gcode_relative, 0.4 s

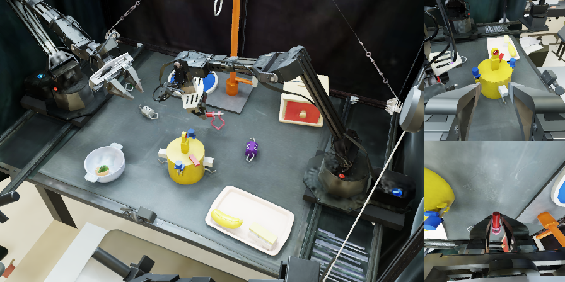R 66 -6 78, 9 -23 -97, 95 31 2, 16. L -69 150 224, -21 -91 -36, -97 22 1, 35. Camera -772 -386 948, 62 26 -74, 39 -92 0

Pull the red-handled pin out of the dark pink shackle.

T1 G91 G1 X-11.6 Y-19.6 Z31.2 A-3.5 B-5.8 C24.2 S0.0
T2 G91 G1 X0.0 Y0.0 Z0.0 A0.0 B0.0 C0.0 S33.7
